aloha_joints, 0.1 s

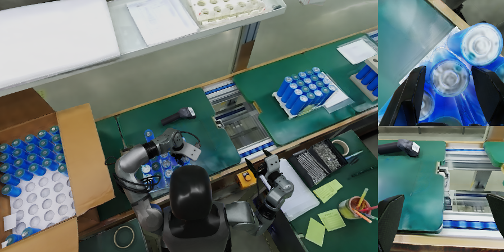R joints -8 -20 -58 -36 6 53 79, 238 -275 156, 88 38 -28, 38 -92 -3, 82. L joints -129 48 -107 -2 -54 19 -67, 247 18 145, -20 -26 -94, -83 56 3, 47. Camera -89 18 1059, 48 -2 -88, -7 -100 -1
[-2.246, 0.845, -1.871, -0.029, -0.935, 0.329, -1.178, 0.58, -0.135, -0.348, -1.018, -0.627, 0.106, 0.920, 1.378, 1.00]

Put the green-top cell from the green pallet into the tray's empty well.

[-2.247, 0.845, -1.871, -0.031, -0.935, 0.332, -1.178, 0.57, -0.135, -0.348, -1.018, -0.627, 0.106, 0.920, 1.378, 1.00]
